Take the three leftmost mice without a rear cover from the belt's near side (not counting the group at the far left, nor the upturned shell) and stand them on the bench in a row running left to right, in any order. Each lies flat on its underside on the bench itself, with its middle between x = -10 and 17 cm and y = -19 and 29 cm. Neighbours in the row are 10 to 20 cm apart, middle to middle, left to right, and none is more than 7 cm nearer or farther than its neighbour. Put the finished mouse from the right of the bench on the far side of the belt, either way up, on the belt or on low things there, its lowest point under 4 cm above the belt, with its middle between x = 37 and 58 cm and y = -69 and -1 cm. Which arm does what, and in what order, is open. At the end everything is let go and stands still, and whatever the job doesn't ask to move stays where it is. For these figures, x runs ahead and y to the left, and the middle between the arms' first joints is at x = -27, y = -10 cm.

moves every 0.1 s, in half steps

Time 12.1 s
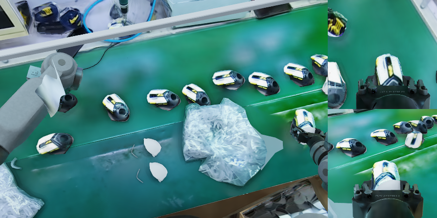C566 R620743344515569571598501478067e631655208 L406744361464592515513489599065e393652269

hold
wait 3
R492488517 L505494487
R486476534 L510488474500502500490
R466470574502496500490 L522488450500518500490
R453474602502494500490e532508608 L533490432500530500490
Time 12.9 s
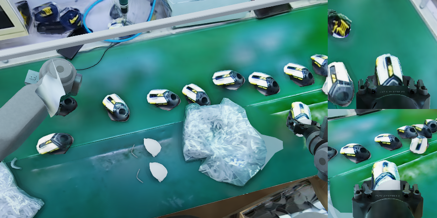C566 R615740353514569571598501479067e633657216 L407741354465592518519488597065e388650264

R447482621502490499490e536502636 L540498419500542500490e442476433
R450492626501488496490 L548500419500552500490e445472429
R450498626500488500490 L545500416498554500490
R449496628500486500490 L544500420500554500490
R449494628502486500490e482520621 L543502416500554500490
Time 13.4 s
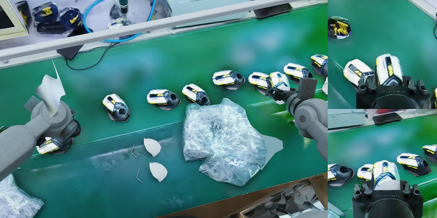C566 R600739383506570572600501490067e634662247 L414741334476592532559488580065e375644245

R449494630502486500490e474518619 L543502414498554500490
R453494629500482498490 L543502416498554500490
R451496628502480499490 L541502415498554500490
R450498626502480500490 L538504417498550500490e482482422
R450500624500478502490e448494615 L537502422499546498490e485484425
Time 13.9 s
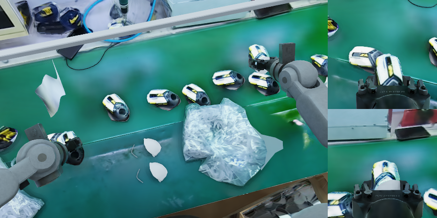C566 R585739413492569572600501509067e623668274 L421741313493592539589488544065e368637226

R456498617500480500490e447480613 L534506426499536498490
R467498611500482498490 L531510429500528500490
R471524588500490500490 L528530441498518500490
R480546565500496500490 L521544456498508500490
R493562529 L507546479
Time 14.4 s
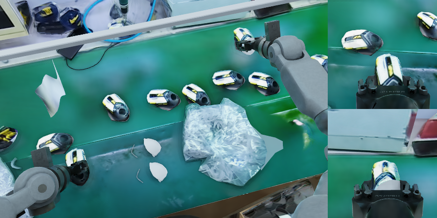C566 R576744434484568571598501522067e609667295 L426746300500592540595488528065e367635217

R502558511 L503544488
R508546502 L497536497
R504534501e489496512 L497530497
R500518502500500500524e495492511 L496518499500500500526
R503506503500500498524 L496510499500500500526
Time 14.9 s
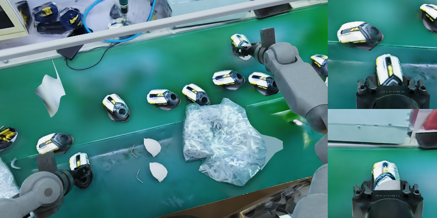C566 R576753435484569571598501521076e605667298 L427753300501592540595487528074e367637219

R503498503500502500521 L496504499500500502522
R501498502500500500507 L497504497500500502507
L499504498
L500504498
hold
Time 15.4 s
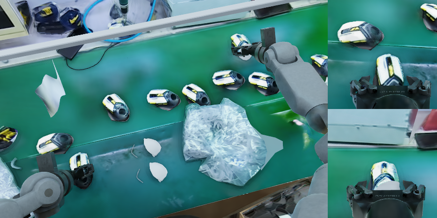C566 R576753435484569571598501521089e605667299 L427753299500592540595488528089e367637219

hold
hold
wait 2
R500478500500500500513 L498486500500500500513
R500456500500500500513 L498472500500500500513
R484424490500500500509 L497442505500502500510
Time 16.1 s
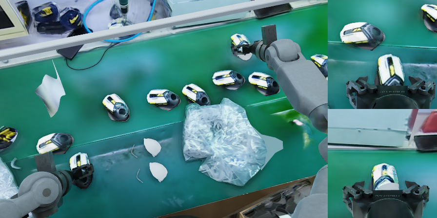C566 R576748435485570570598500521100e607666297 L426750299500592539595489528100e367636217

R468404480 L498422510
R424428455 L469430526504518501500
R396466434500496500500 L447450535506532501500
R378498416496492501500e518504477 L423474537507534504500
R381496420496492501500e513498489 L430490537507536504500
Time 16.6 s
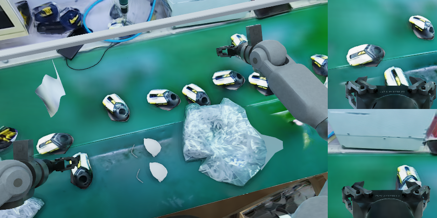C566 R557737421484571569598501521101e614666291 L415738305509591541599489503101e366628210

R389498420495492497500 L440500529505536503500
R385500419494490499500 L445498526503534503500
R380502416494490501500 L452498521503534503500
R387498420494492501500e486510507 L456498522505534503500
R383498421494490501500e482504516 L459500519505534503500
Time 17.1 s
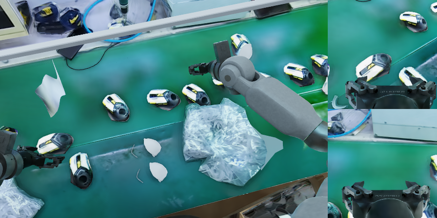C566 R530738401481575564596501527101e611670291 L404738312521589540595492469101e366626209

R387496424495488497500 L461500517503536503500
R385498421494486499500 L465498516504540501500
R384498419494486499500 L465498518506540501500
R390500418493486496500e461498534 L465500516506542501500
R385498419492484498500e457492541 L470500515504546501500
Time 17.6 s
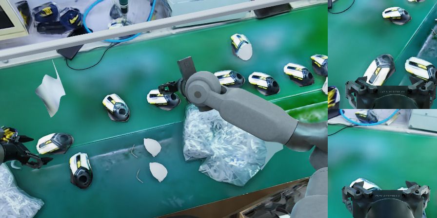C566 R505739383478579557593500536101e603673295 L397739316533588534578495437101e366627213

R390494427493480496500 L468498515504546501500
R389498422493478496500 L468498515506544501500
R390498425493478496500 L468498515506544501500
R393500423493476494500e439476551 L470500515504546501500e509528549
R396498428495480495500e434482546 L467498517504542501500e510530552
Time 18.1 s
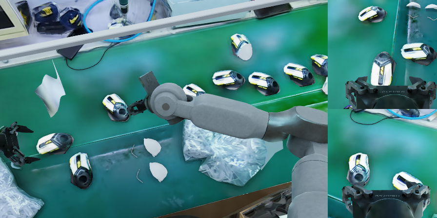C566 R477738363471583547585501552101e589671306 L392738320545587519542498409101e367631225

R403498434499486498500 L467500517504536499500
R425500445498492500500 L463500516502524500500
R444502458e456490520 L464498520502514500500
R476502482e479482520 L477498511
R495500497 L488498505
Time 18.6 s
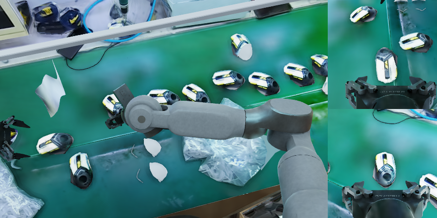C566 R460738351468584544582501558101e576669311 L386739324549586511522500403101e369635235

R503500503 L497496503
R504502501 L500496502
R504502501 L500496502
R504502501
hold
hold
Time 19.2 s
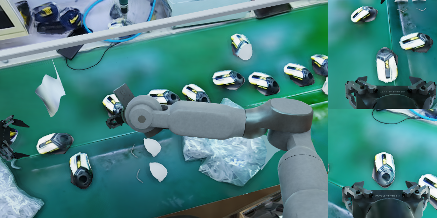C566 R460738351469584544582500558101e576669312 L386739325549586511522500403101e369635235

hold
R489510514 L516510504
R479518528 L533518508
R468536540500502498500e457476525 L553540509
R462552547e446472526 L564558509
R471554545 L553562502
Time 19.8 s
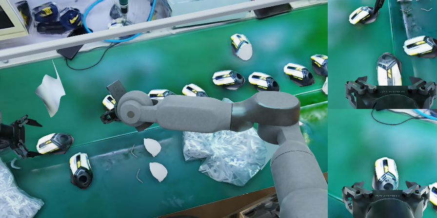C566 R453746359469584544582500557101e568666315 L395746328549586512522501403101e371638238

R483552537 L539556501
R489542522500502500484 L521544499498500500484
R491532512500502500484e477476517 L513534499498498500484
R495520503500500500460e485466521 L504520499500498500460
R500504508502498499460 L500512498500500500460
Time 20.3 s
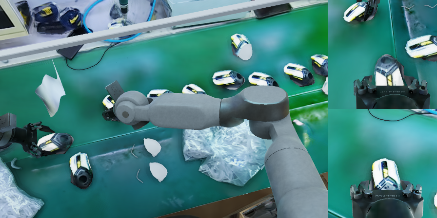C566 R451755363470584544583500556072e563663318 L400754328549586512522500403072e372641241

R500498502500498500460 L499506498498500500460
R498498500500500500460 L499502498498500500460
R496480499500500500460e496470516 L499486498500500502460
R498464500500500500460e499458522 L499470498500498502460
R497442503 L502450500
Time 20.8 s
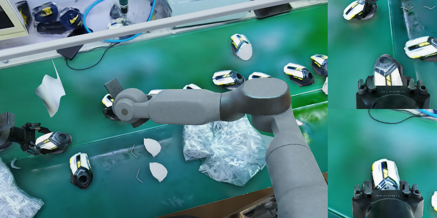C566 R451750363470585544583500556066e562658320 L399750328548587511523500403065e372640240

R498436501 L506440501
R496458499 L505460503e495498486
R493480503 L506486501e499508494
L505504495
L503504497
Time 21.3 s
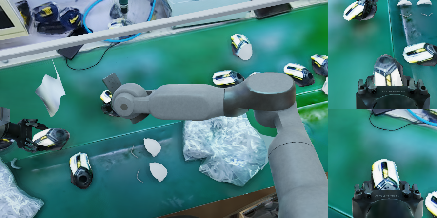C566 R451744363470584544583500556066e564655322 L400744328549587512523500403065e370638236

hold
hold
R498490489 L499496479500492500490
R499482479 L497488462500486500490
R498476456 L498488446499466498490
R498472440500502500490e505486505 L504490448500448498490
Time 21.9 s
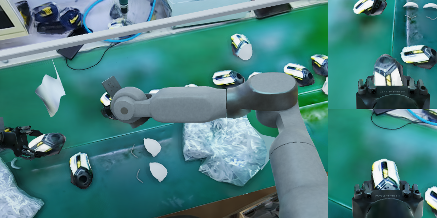C566 R452741358471585545583499555066e565655321 L397742321545587521543500409065e367634225

R497480417500504502490e502498500 L506496440500442500490
R498486405502504500490 L515496446500440498490
R499498391500504500490 L515496452499440498490
R497502390498504501490 L513498456499440498490
R499502393498506501490 L512498460500440498490
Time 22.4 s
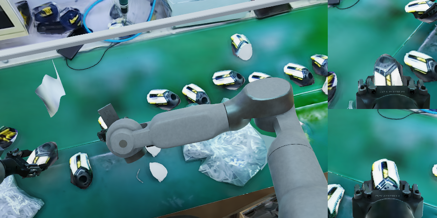C566 R453738336474584547587499549066e563659320 L395741308526586544586500449065e366624203

R500502397498510500490 L512502460498440500490
R497504401498510501490 L513504462498440500490
R497506409500510502490 L514502468500440498490
R501522426500506500490 L511506470499442498490
R498538438498504500490 L511508472499444498490
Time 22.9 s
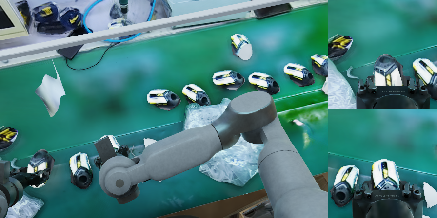C566 R453741316478584549591500541066e557667315 L396742298498586550600500504065e367620198

R502546466 L510514474500452498490
R500550482e491508494 L511522472500458498490
R501544494e494500501 L507538477498476500490
R502536499 L508552481498494500490
R500526502 L497548487
